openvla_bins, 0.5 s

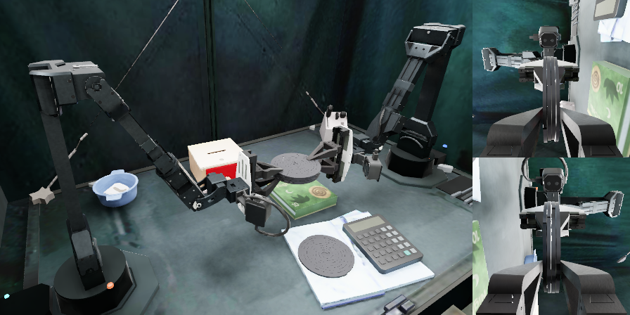R 187 12 760, -89 24 -39, -2 -87 -48, 17. L 98 39 714, 89 -21 40, -1 88 47, 18. Camera 509, -1 -88 -48

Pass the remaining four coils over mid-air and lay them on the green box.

131 127 129 130 127 129 157 128 128 128 128 128 129 1
